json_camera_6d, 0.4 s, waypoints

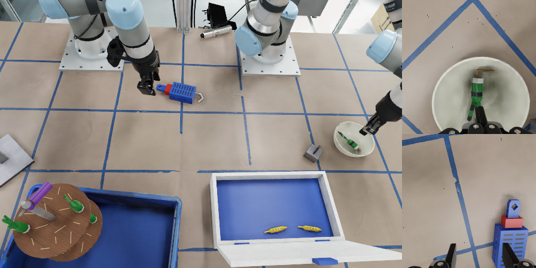R -153 -158 858, 5 40 91, 20 -90 38, 55. L 540 -8 865, -6 50 87, -67 62 -40, 0. Camera 813, 6 -50 -86
{"right": {"position": [-0.153, -0.158, 0.858], "rotation": [-0.979, -0.162, 0.126, 0.199, -0.901, 0.385], "gripper": 0.055}, "left": {"position": [0.540, -0.008, 0.865], "rotation": [0.739, 0.605, -0.296, -0.671, 0.622, -0.403], "gripper": 0.000}}

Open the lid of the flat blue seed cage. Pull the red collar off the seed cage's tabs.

{"right": {"position": [-0.126, -0.195, 0.971], "rotation": [-0.971, -0.229, 0.069, 0.232, -0.835, 0.499], "gripper": 0.055}, "left": {"position": [0.540, -0.008, 0.865], "rotation": [0.739, 0.605, -0.297, -0.671, 0.622, -0.403], "gripper": 0.000}}
